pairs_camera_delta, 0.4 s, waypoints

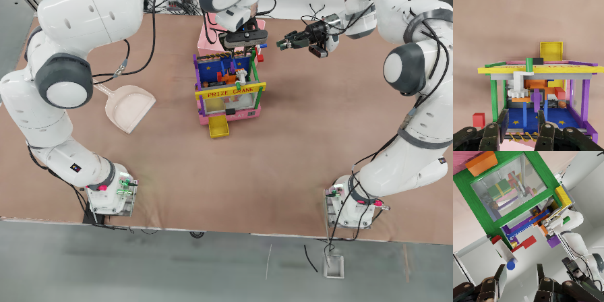R 219 -425 967, -95 32 4, 17 63 -76, 38. L 41 -341 842, 0 31 95, -99 16 -6, 36. Camera 1090, 1 -32 -95

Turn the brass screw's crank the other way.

R: position x=-1 y=-22 z=+8 rotation rx=+1.5 ry=+0.5 rz=+2.7 grip=-1 | L: position x=+0 y=+0 z=+0 rotation rx=-0.1 ry=+0.0 rz=+0.0 grip=+1
